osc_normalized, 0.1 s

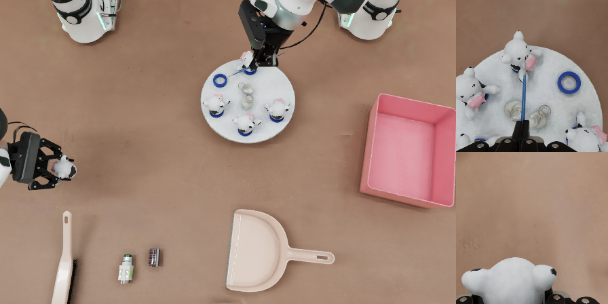R 602 -448 146, -6 54 -84, 99 -4 -9, 53. L 324 86 244, 12 -36 -93, -95 -30 -1, 3. Camera 871 32 1047, -34 -2 -94, 0 100 -2

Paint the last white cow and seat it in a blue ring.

[-0.093, 0.138, 0.061, 0.001, 0.004, 0.014, 0.70, 0.000, 0.000, 0.000, -0.007, 0.000, -0.010, 1.00]
